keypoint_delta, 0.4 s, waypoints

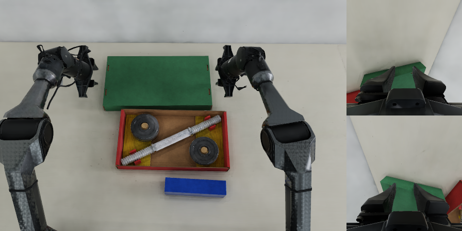R 170 845 539, -21 92 32, 2 33 -94, 44. L -262 848 539, 20 92 35, -1 -35 94, 45. Camera 909, 1 91 42, 100 -1 0

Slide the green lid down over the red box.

R500504501499498503498500494 L501502500500499503500502494
